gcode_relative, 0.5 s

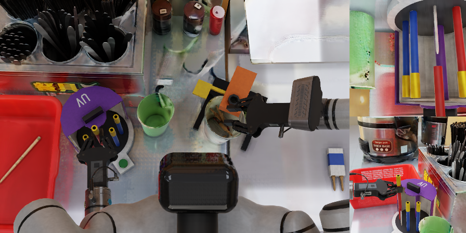R 260 -86 293, 18 81 -55, 98 -22 0, 25. L 252 216 189, 98 8 -17, -8 100 0, 11. Camera -62 38 1220, 33 0 -95, -1 -100 0

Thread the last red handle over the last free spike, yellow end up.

T1 G91 G1 X0.0 Y0.0 Z0.0 A0.0 B0.0 C0.0 S26.2
T2 G91 G1 X3.4 Y0.8 Z-3.1 A0.1 B0.0 C0.1 S0.0
